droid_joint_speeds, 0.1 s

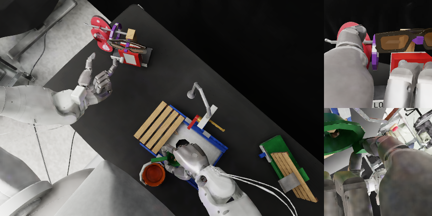R joints 91 -40 -35 103 -88 -13 14, 273 23 131, -43 43 -79, -68 -73 -3, 12, tips -38 -89 191, -36 -107 191, -19 -80 96, 0 -82 92, 20 -87 81. L joints 15 -84 27 110 82 41 19, 378 413 196, 84 31 44, 54 -56 -63, 68, tips -52 63 200, -51 142 200, -17 78 100, 1 80 93, 21 83 84. Camera 261 25 998, 15 14 -98, 68 -73 0

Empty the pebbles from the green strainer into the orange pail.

[0.04, -0.04, -0.04, 0.22, 0.02, 0.09, -0.19, 1.00, 0.000, 0.000, 0.000, 0.000, 0.000, 0.000, 0.000, 0.000, 0.000, 0.000, 0.000, 0.000, 0.000, 0.000, 0.000, 0.00, 0.00, 0.00, 0.00, 0.00, 0.00, 0.00, 0.26, 0.000, 0.000, 0.000, 0.000, 0.000, 0.000, 0.000, 0.000, 0.000, 0.000, 0.000, 0.000, 0.000, 0.000, 0.000]
